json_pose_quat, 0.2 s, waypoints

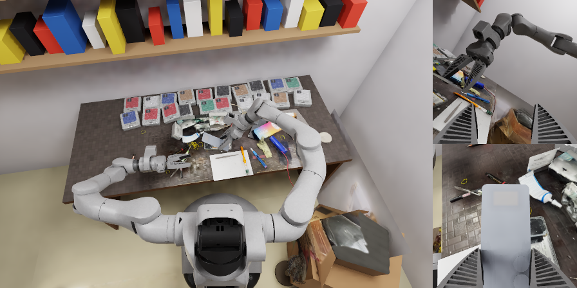R 564 -10 104, -8 58 -81, 97 -15 -20, 71. L 412 162 185, 11 -99 -2, -83 -11 55, 86. Camera -174 -2 1274, 53 1 -85, -1 -100 -2
{"right": {"position": [0.564, -0.010, 0.104], "rotation": [0.261, -0.741, -0.598, -0.159], "gripper": 0.071}, "left": {"position": [0.412, 0.162, 0.185], "rotation": [0.595, 0.647, -0.305, 0.366], "gripper": 0.086}}

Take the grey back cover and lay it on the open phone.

{"right": {"position": [0.582, -0.010, 0.091], "rotation": [0.188, -0.736, -0.638, -0.126], "gripper": 0.067}, "left": {"rotation": [0.596, 0.647, -0.305, 0.365], "gripper": 0.088}}
